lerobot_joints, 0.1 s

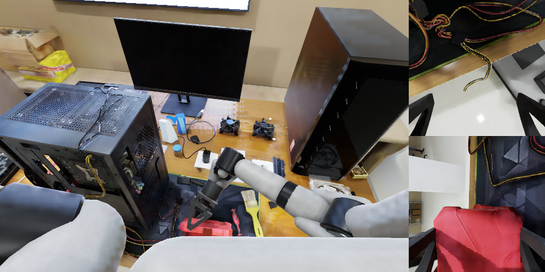R joints -13 9 -48 -86 -17 65 -91, 303 93 71, -67 52 -52, 57 -8 -82, 82. L joints 26 125 -47 -119 49 -35 1, 184 398 92, 42 -29 -86, -57 -82 0, 88. Torso joints 720. Base. Camera 64 57 689, 70 0 -72, 1 -100 0
{"right_j1.pos": -12.9, "right_j2.pos": 9.2, "right_j3.pos": -48.1, "right_j4.pos": -86.2, "right_j5.pos": -17.4, "right_j6.pos": 64.9, "right_j7.pos": -91.4, "right_grip.pos": 91, "left_j1.pos": 25.6, "left_j2.pos": 124.7, "left_j3.pos": -47.4, "left_j4.pos": -119.2, "left_j5.pos": 48.5, "left_j6.pos": -35.0, "left_j7.pos": 1.0, "left_grip.pos": 98, "t1.pos": 720.0, "forward.pos": 0.0, "left.pos": 0.0, "turn_left.pos": 0.0}

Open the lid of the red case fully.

{"right_j1.pos": -18.4, "right_j2.pos": 6.9, "right_j3.pos": -49.3, "right_j4.pos": -75.4, "right_j5.pos": -8.5, "right_j6.pos": 61.5, "right_j7.pos": -91.8, "right_grip.pos": 45, "left_j1.pos": 25.6, "left_j2.pos": 124.7, "left_j3.pos": -47.4, "left_j4.pos": -119.2, "left_j5.pos": 48.5, "left_j6.pos": -35.0, "left_j7.pos": 1.0, "left_grip.pos": 100, "t1.pos": 720.0, "forward.pos": 0.0, "left.pos": 0.2, "turn_left.pos": 0.0}
